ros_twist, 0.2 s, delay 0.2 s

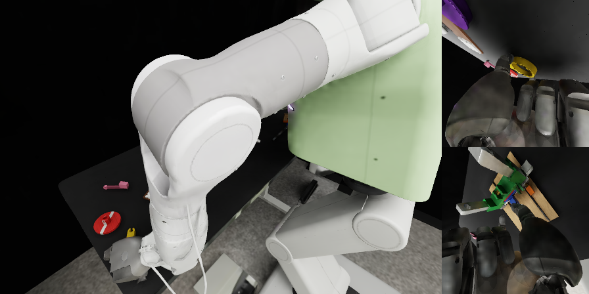R 428 11 118, 72 -4 -69, -14 -99 -9, 28, tips -46 -78 197, -43 -113 197, -24 -79 96, -4 -83 91, 16 -88 80. L 311 545 9, 49 -14 -86, 26 96 -1, 63, tips -51 59 200, -52 135 200, -25 76 99, -5 79 94, 14 82 85. Camera -67 610 564, 53 -62 -57, -76 -65 0

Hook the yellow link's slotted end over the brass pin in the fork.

right_twist: {linear: {x: 0.000, y: 0.000, z: 0.000}, angular: {x: 0.00, y: 0.00, z: 0.00}}
right_gripper: {position: 0.030}
right_thumb: {thumb_x: 0.000, thumb_y: 0.000, thumb_z: 0.000}
right_index: {index_x: 0.000, index_y: 0.000, index_z: 0.000}
right_middle: {middle_x: 0.000, middle_y: 0.000, middle_z: 0.000}
right_ring: {ring_x: 0.000, ring_y: 0.000, ring_z: 0.000}
right_little: {little_x: 0.000, little_y: 0.000, little_z: 0.000}
left_twist: {linear: {x: -0.004, y: 0.001, z: 0.004}, angular: {x: 0.00, y: 0.00, z: 0.00}}
left_gripper: {position: 0.017}
left_thumb: {thumb_x: 0.000, thumb_y: 0.000, thumb_z: 0.000}
left_index: {index_x: 0.000, index_y: 0.000, index_z: 0.000}
left_middle: {middle_x: 0.000, middle_y: 0.000, middle_z: 0.000}
left_ring: {ring_x: 0.000, ring_y: 0.000, ring_z: 0.000}
left_little: {little_x: 0.000, little_y: 0.000, little_z: 0.000}
